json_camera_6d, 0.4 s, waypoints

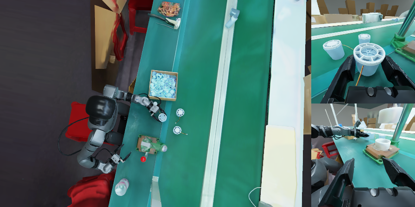R -196 306 1341, 70 -67 25, 71 69 -14, 66. L 49 102 1393, 74 67 5, -66 73 -16, 54. Camera 1432, 0 -21 -98
{"right": {"position": [-0.196, 0.306, 1.341], "rotation": [0.076, -0.278, -0.958, 0.713, 0.687, -0.143], "gripper": 0.066}, "left": {"position": [0.049, 0.102, 1.393], "rotation": [0.144, -0.091, -0.985, -0.661, 0.732, -0.164], "gripper": 0.054}}

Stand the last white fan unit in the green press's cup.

{"right": {"position": [-0.196, 0.306, 1.341], "rotation": [0.076, -0.277, -0.958, 0.713, 0.687, -0.142], "gripper": 0.066}, "left": {"position": [0.001, 0.136, 1.338], "rotation": [0.081, -0.105, -0.991, -0.830, 0.544, -0.125], "gripper": 0.043}}
